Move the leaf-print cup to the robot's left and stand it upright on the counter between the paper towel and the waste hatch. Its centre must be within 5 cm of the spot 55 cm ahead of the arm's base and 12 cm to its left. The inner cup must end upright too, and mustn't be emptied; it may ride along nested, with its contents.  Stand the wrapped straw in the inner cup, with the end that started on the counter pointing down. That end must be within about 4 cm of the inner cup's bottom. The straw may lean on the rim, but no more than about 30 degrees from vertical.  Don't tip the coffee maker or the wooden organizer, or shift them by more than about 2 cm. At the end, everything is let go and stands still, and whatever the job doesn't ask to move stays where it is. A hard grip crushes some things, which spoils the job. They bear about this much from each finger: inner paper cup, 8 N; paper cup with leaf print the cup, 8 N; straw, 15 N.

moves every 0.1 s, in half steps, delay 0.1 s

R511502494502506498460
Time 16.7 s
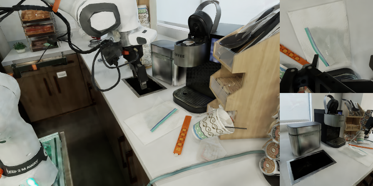C529 R495577403511598514467491594089e386474345

R523506490503512495460
R549512478507526493460
R572518465510538488460
R596524453514550486462
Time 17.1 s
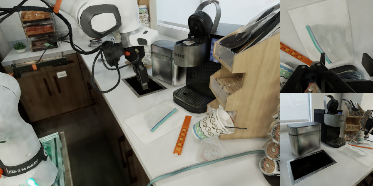C529 R500578401516598515475489596059e388473346

R611530447516558483471
R617532446518564483480
R621534447520566483489
R616532450520562485500
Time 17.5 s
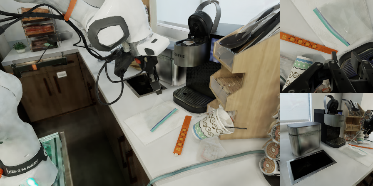C529 R516582392530594516504483598029e396473349

R612528455520558485500
R602522462516550487500
R593516470514544488500
R574510479511534490500
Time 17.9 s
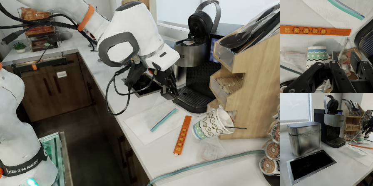C529 R530586385541590514528473592029e405473352

R558506485507526493500
R539502492503516495500
R526498498502510498500
R518494499
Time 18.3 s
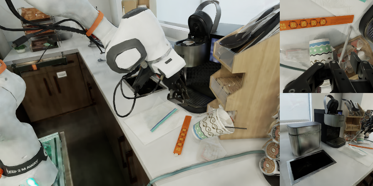C529 R535588383544589512537470588029e411474353

R514494500
R512494498
R512494498
R510496499
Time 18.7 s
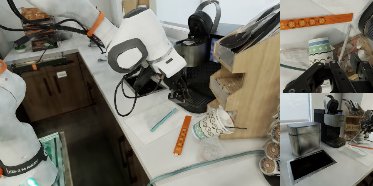C529 R536587384545589512537469588029e411474353

R506498499
hold
hold
hold
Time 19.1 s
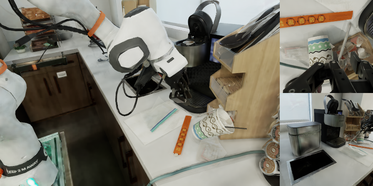C529 R537587383545589511538469587029e412475353

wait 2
R505508505499508496500
R512516510499516494500
R519524515499524492500
R519534519501528492500
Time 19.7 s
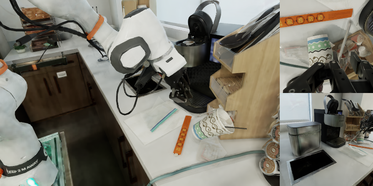C529 R538589385548587506544470585029e415475354

R524536523503530491500
R527534520502532490500
R532536523502536490500
R534530521502534490500
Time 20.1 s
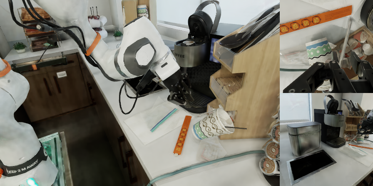C529 R540594388553585500553467578029e420477354

R542538524500542488500
R538530521499534490500
R542534522498534488500
R544540522498534488500
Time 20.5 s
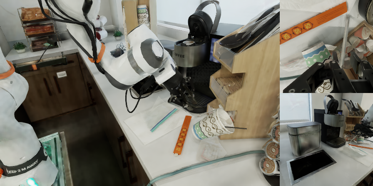C529 R544599391556582490565464567029e428480357

R543542514497530490500
R542544510497522492500
R541544502497514494500
R542544494497510496500
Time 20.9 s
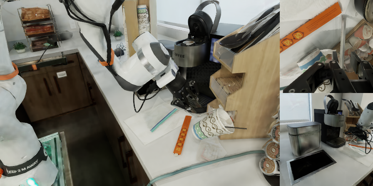C529 R549605393558580483571461559029e435483360

R539540490498506498500
R535536493
R524522498
R514510502
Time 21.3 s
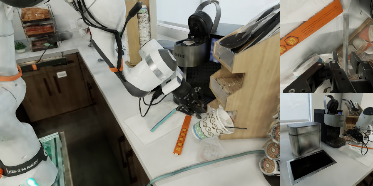C529 R554611391558579481573461557029e441487361

R507502505
R503496504
R501496504
R499496504
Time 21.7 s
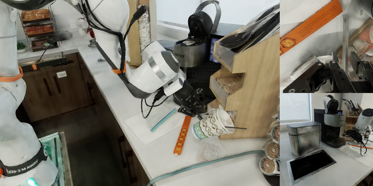C529 R555612391558579481573461557029e442488361

R498498502
hold
hold
hold
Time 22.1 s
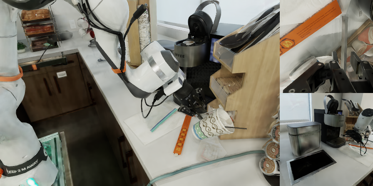C529 R555612391558579481572461557029e442488362

hold
hold
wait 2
R498498500500500500479
R498498500500500500479
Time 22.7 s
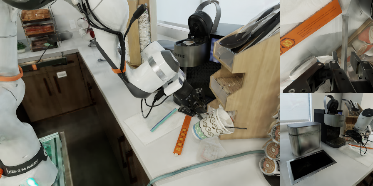C529 R555612391558579480572461557027e442488362

R498498500500500500482
R498498500500500500491
hold
hold
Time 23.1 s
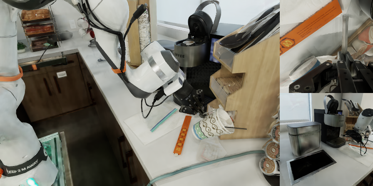C529 R555611391558579481572461557009e441488362

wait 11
R496486501
R494472501
R488458502
R482448499501500504500
R458452488506500515500
R438456479512500525500
